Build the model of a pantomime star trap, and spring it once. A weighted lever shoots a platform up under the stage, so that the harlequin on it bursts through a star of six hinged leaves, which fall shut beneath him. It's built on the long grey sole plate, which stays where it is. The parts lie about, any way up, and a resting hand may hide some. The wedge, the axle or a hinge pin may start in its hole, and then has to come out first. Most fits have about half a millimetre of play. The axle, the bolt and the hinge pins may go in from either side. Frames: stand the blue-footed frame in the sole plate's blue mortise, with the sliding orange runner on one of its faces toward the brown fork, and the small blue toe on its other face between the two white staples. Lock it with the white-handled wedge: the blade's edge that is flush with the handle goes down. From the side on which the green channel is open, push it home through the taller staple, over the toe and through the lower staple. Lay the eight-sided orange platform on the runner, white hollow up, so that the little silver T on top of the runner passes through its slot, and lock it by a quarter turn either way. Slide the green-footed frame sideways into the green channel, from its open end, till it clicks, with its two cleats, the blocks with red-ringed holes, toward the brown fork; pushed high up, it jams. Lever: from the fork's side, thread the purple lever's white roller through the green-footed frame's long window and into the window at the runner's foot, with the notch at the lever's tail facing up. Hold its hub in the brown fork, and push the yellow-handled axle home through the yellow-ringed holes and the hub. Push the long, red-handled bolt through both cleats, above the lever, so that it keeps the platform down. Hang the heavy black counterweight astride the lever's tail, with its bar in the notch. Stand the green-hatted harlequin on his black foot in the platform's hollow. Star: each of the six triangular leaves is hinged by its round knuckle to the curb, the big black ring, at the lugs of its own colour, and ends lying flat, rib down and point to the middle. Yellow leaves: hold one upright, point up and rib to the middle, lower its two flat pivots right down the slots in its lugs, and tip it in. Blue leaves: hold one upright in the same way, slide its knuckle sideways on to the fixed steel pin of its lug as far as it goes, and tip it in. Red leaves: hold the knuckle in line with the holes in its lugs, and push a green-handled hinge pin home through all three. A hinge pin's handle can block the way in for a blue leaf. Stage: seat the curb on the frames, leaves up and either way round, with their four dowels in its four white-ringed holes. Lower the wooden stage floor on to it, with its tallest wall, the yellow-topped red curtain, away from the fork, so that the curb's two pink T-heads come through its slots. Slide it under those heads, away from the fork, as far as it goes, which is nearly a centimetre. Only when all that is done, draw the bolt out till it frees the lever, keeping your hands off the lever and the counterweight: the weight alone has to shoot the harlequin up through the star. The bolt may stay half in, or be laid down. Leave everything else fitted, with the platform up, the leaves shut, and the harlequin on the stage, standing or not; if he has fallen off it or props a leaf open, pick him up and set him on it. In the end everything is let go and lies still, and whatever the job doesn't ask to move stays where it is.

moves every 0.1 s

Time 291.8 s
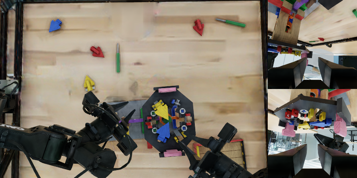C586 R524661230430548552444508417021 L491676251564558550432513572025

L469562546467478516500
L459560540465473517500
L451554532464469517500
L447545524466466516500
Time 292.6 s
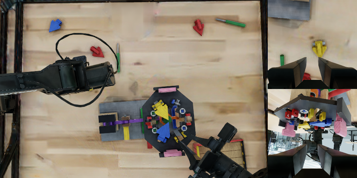C586 R524661230430548552444508417021 L456707269504600506402505481025

L483505498490486505500
L493502499496494502500
hold
hold
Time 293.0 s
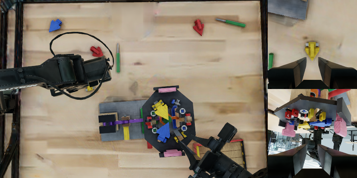C586 R524661230430548552444508417021 L453708268500600500404500472025

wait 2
L500502500
L500504500
L500505500
L501504500500499500500
L500504500
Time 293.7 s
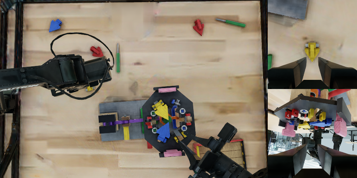C586 R524661230430548552444508417021 L453709268500600500404500472025

L500505500
L500506500499499500500
L500505500
L500504500
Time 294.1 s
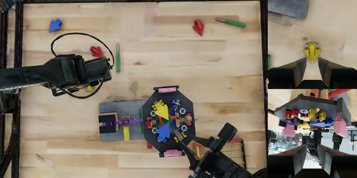C586 R524661230430548552444508417021 L453711268500600500404500471025

L500505500
L501506500
L500505499
L500504499
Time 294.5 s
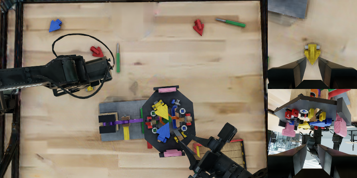C586 R524661230430548552444508417021 L453713268500600500404500471025

L500505500
L500506500
L500504500
hold
